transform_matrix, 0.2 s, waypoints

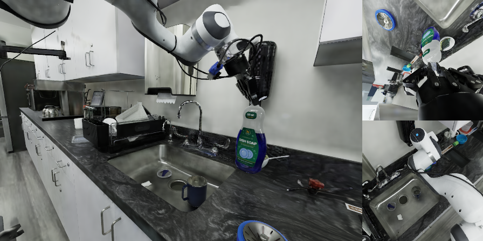R 789 -286 460, 25 -44 -86, 84 53 -3, 22. Camera 204 -410 471, 78 61 -16, 62 -79 3
matrix: -0.476 0.845 0.246 0.789 0.722 0.534 -0.439 -0.286 -0.502 -0.031 -0.864 0.460; gripper: 0.022

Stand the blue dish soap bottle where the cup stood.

matrix: -0.585 0.739 0.333 0.825 0.640 0.673 -0.370 -0.262 -0.498 -0.003 -0.867 0.448; gripper: 0.000
